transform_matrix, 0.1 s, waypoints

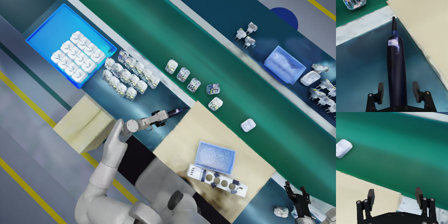R 452 -320 175, 75 28 -60, 34 -94 -2, 71. L 294 408 52, 58 -29 -76, -46 -89 0, 53. Camera 273 351 916, 8 6 -100, 65 -76 0
right matrix: 0.569 0.342 0.747 0.452 0.193 -0.939 0.283 -0.320 0.799 -0.016 -0.601 0.175; gripper: 0.071
left matrix: 0.677 -0.456 0.578 0.294 -0.348 -0.890 -0.294 0.408 0.648 -0.002 -0.761 0.052; gripper: 0.053

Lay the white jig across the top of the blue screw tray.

right matrix: 0.538 0.522 0.662 0.432 0.347 -0.853 0.390 -0.302 0.768 0.020 -0.640 0.166
left matrix: 0.670 -0.555 0.492 0.290 -0.455 -0.832 -0.318 0.356 0.586 -0.011 -0.810 0.077; gripper: 0.054
